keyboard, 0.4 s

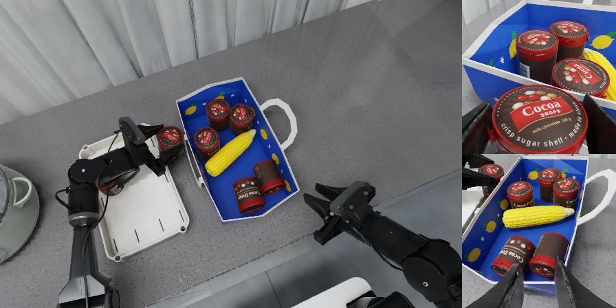R 156 589 182, -58 50 64, 77 7 64, 22. L -161 692 357, 71 35 61, 64 5 -77, 65. Camera 793, -1 91 41, 100 1 0

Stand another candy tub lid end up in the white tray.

L> a22 r24 s20 k5 q11 j1 x11
